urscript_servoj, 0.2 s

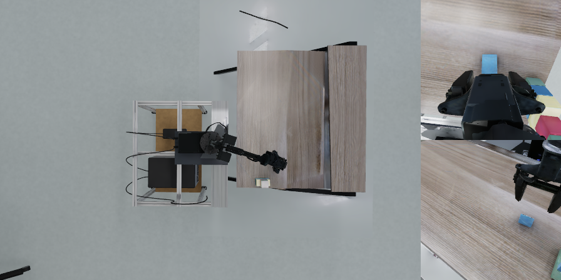R joints -17 6 24 1 59 -27, 283 -81 75, 1 0 -100, 15 -99 0, 50. Camera 55 17 1978, -3 0 -100, 100 1 -3
servoj([-0.3037, 0.1064, 0.4188, 0.0217, 1.0365, -0.4779])
rq_move(4)

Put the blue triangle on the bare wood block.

servoj([-0.2983, 0.1285, 0.4322, 0.0149, 1.0095, -0.4847])
rq_move(0)
